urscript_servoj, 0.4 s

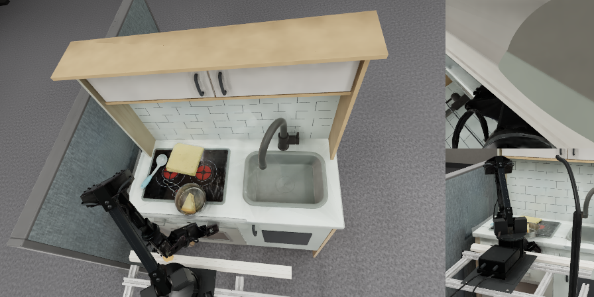R joints 35 46 71 57 -59 -24, 172 -24 12, 53 -52 -67, -3 78 -63, 55. Camera 8 -250 828, 47 23 -85, 14 -97 -19
servoj([0.6025, 0.8035, 1.2373, 0.9934, -1.0356, -0.4106])
rq_move(5)

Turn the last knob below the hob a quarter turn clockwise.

servoj([0.5868, 0.8754, 1.1932, 1.0364, -1.0770, -0.4439])
rq_move(0)
